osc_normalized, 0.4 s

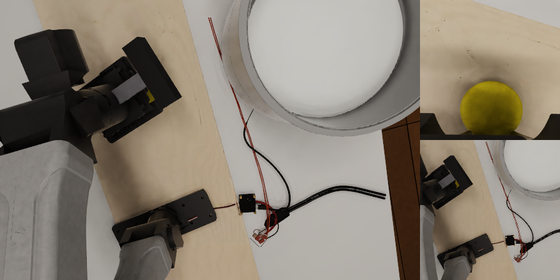R 237 -21 20, 2 -20 -98, -99 -15 1, 45. Camera 220 -187 555, -18 7 -98, -39 -92 1

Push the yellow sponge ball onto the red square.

[-0.014, 0.113, 0.069, 0.006, 0.001, 0.004, -1.00]
